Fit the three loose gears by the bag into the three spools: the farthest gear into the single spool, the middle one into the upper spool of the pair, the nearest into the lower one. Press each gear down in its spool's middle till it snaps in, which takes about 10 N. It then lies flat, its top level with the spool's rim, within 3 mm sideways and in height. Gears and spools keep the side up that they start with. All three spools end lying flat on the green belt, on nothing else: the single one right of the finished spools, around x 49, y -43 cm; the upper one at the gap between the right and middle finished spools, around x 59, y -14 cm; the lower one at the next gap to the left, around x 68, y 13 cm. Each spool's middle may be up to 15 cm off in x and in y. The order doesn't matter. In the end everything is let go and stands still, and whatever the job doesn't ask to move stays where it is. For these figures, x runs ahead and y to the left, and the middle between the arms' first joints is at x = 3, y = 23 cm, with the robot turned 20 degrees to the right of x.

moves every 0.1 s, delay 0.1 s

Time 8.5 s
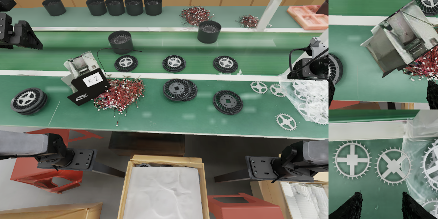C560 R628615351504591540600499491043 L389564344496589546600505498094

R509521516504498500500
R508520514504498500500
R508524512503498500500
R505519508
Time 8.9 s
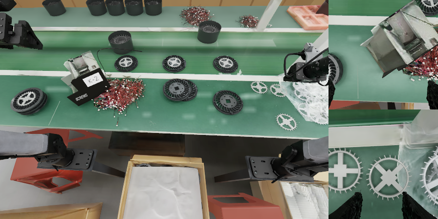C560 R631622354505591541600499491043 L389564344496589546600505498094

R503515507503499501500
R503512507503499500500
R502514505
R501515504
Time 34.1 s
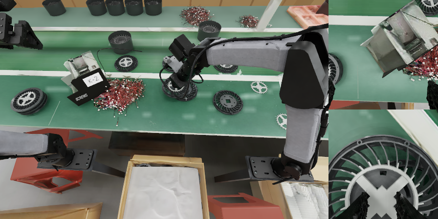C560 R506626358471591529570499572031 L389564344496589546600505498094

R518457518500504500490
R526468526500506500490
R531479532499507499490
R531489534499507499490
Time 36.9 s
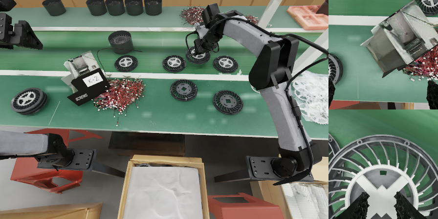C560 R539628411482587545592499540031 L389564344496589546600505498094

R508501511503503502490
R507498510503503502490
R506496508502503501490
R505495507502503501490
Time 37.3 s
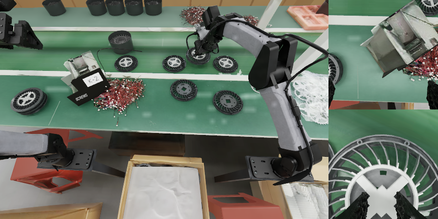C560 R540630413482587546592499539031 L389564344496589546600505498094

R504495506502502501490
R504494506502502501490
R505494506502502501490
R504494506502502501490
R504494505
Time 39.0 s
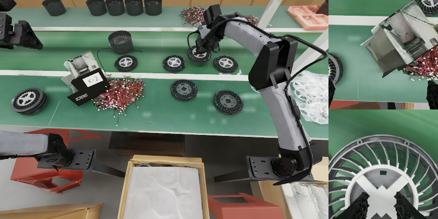C560 R542631415482587547593499537031 L389564344496589546600505498094

R504517501
R503516500497500499490
R503513500
R503512499
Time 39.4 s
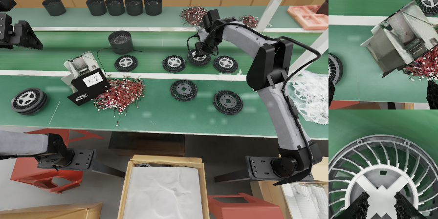C560 R542636415483587546593499537031 L389564344496589546600505498094

R503509497
R503506497
R504509497
R503510497497500499490
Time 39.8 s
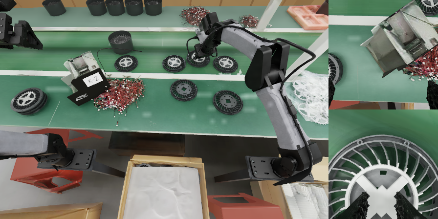C560 R542637415483588545593499537031 L389564344496589546600505498094

R503509497
R504508496
R504508496
R504508496
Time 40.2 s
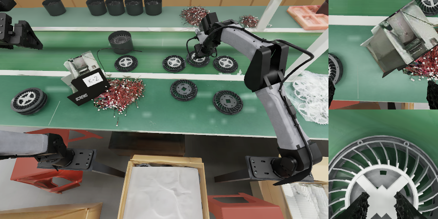C560 R542637416483588545593499537031 L389564344496589546600505498094

R504508496
R504508496
R504508496
R504508496
R503508496
R503508496
R503508496
R503507496
R503507496
R503507496
R503507496
R502506497499500500514
R501504498499500500512
R500501498500500500511
R495498497
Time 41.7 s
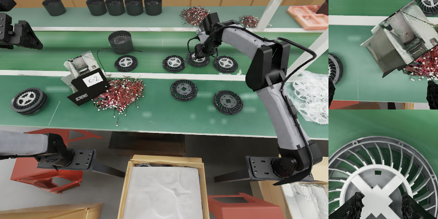C560 R543638416483587546593499536042 L389564344496589546600505498094

R495487497501499500500
R495474498503499501500
R495460498505499501500
R495446498507499502500
R495446498507499502500
R495447498507499502500
R494448502508499502500
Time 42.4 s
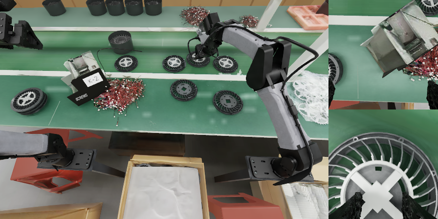C560 R544638415483588544593499536042 L389564344496589546600505498094

R493448504509499503500
R499437496507501502500
R506427489505502501500
R505430491505502502500
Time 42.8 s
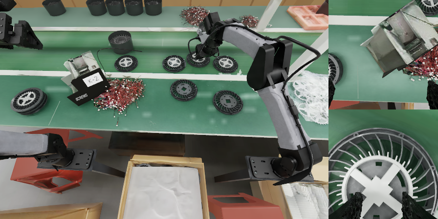C560 R544634413484589542593499536042 L389564344496589546600505498094

R511437485503503501500
R517447479501505501500
R522456470500506501500
R525458468502507501500
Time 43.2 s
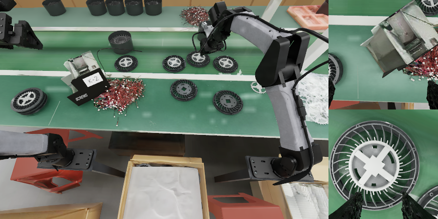C560 R550626405487592537594500533042 L389564344496589546600505498094

R524460472506507502500
R521461480510508503500
R520465483511508504500
R520468485511508504500
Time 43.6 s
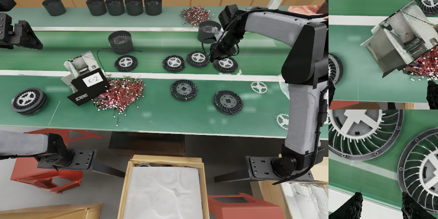C560 R559625392491594532596500528042 L389564344496589546600505498094

R520470485511508504500
R520471485511508503500
R520472484510509503500
R521472483510509503500
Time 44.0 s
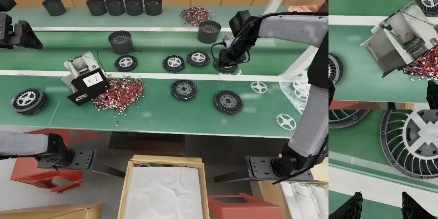C560 R569626380494595530598500519042 L389564344496589546600505498094

R522474482510509502500
R523476482509509502500
R522477482509509502500
R522478482509509502500
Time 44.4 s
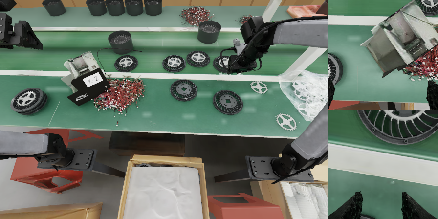C560 R578626369496596529599501511042 L389564344496589546600505498094

R523480480508509501500
R523480481508508501500
R523482481508508501500
R524483480507508501500
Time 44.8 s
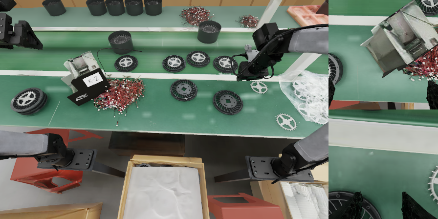C560 R586626358499596527600501502042 L389564344496589546600505498094

R524484479507508501500
R524485479507508500500
R523487477506508500500
R523488477506508500500
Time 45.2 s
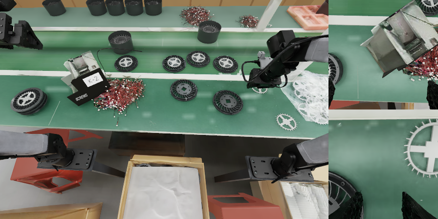C560 R595627348501597526600500493042 L389564344496589546600505498094

R524488477505507500500
R524489476505507500500
R524490475504506500500
R523492472503504500500
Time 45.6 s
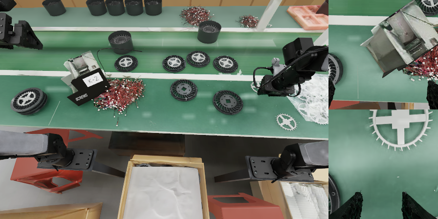C560 R605627338505597525598500481042 L389564344496589546600505498094

R523494471502503500500
R522495470502502499500
R521496469502501500500
R520496470502500500500
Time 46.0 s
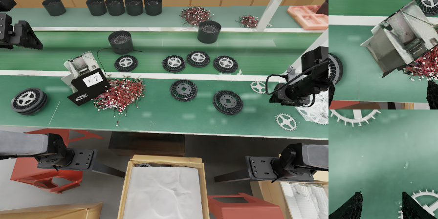C560 R615629327508597523596499472042 L389564344496589546600505498094

R511494482503498500500
R508495485503497500500
R507497487503497500500
R510498486503498501500
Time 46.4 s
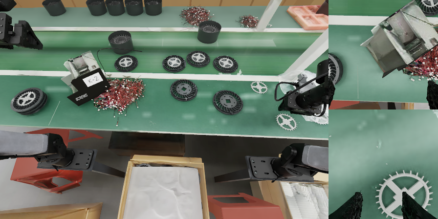C560 R620630319509597521595498469042 L389564344496589546600505498094

R507496492504497500500
R503497496504496500500
R500499498504496500500
R501500499505497500500
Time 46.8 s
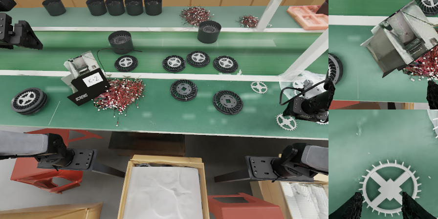C560 R623632314508598518594499467042 L389564344496589546600505498094

R502499501505497499500
R502498504506497499500
R504496507507497498500
R504496508508497498500
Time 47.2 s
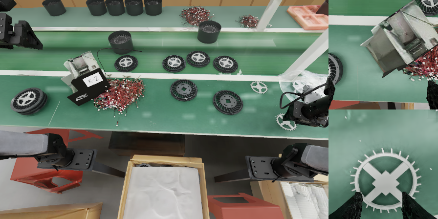C560 R623635311507598516594499466042 L389564344496589546600505498094

R504496508507497498500
R503494510507496498500
R502492511508496498500
R501492511507497498500
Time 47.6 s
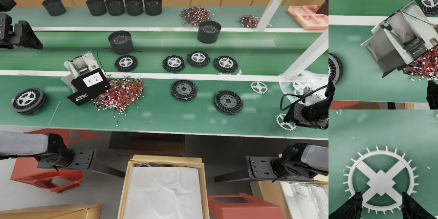C560 R624636311507598516594499467042 L389564344496589546600505498094

R501492511507497498500
R501491511507497498500
R501492511507497498500
R500493510506498498500
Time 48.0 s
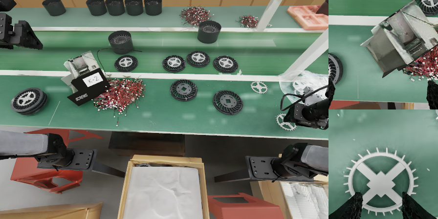C560 R624635311507598519595499468042 L389564344496589546600505498094

R500495507504498499500
R499498504
R499499502
hold
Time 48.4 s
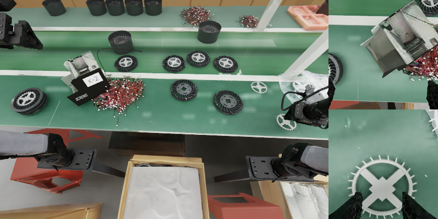C560 R625634313508597522595500468042 L389564344496589546600505498094

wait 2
R500502500
R500505500
R500508499
R500511498
R499512498
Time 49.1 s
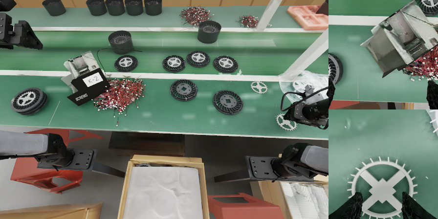C560 R625635313508597523595499469042 L389564344496589546600505498094

R500510499
R500507499
R500505499
R500505498
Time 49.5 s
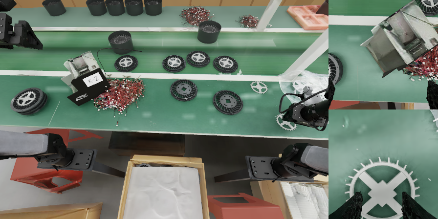C560 R625637313509597524595499469042 L389564344496589546600505498094

R499505498
R499506498
R499505498
R500503498
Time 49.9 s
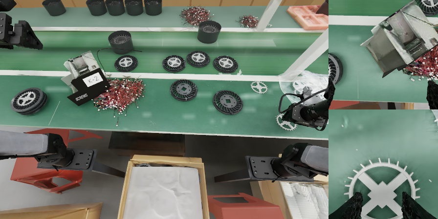C560 R625637313508597523595499469042 L389564344496589546600505498094

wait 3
R500503500
R500505499
R500507499
R501507500
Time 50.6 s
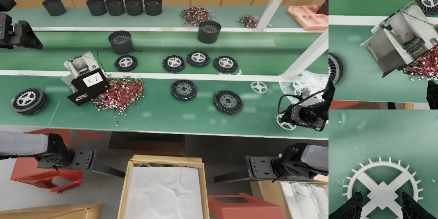C560 R624639312507597522595500469042 L389564344496589546600505498094

R501506502
R501505502
R501505501
R500505499
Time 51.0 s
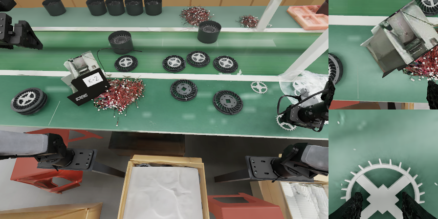C560 R625640313508597523595500469042 L389564344496589546600505498094

R500505498499501500460
R500505497499501500460
R498505496499501501470
R498505496499501501470
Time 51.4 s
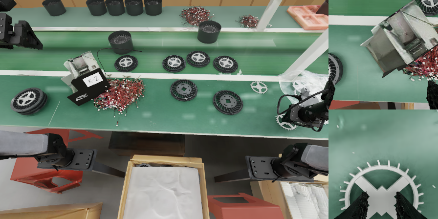C560 R625640314509597524595499469031 L389564344496589546600505498094

R498506497499500501470
R498494497
R498482497
R498472497
R499461498
R493457504500499500490
R485458505500498500490
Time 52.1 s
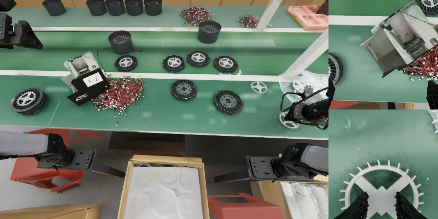C560 R625632314509597524595499470031 L389564344496589546600505498094

R472468506498496501490
R465475507498496501490
R464482508498496500490
R466485510499498499490
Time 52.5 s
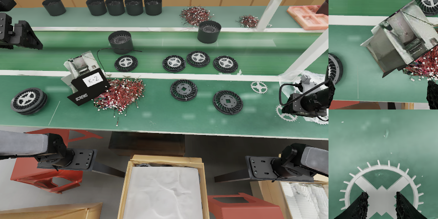C560 R614626318503597524598502482031 L389564344496589546600505498094

R468486512500498498490
R469487514501499497490
R470489516501499497490
R470491517500498498490
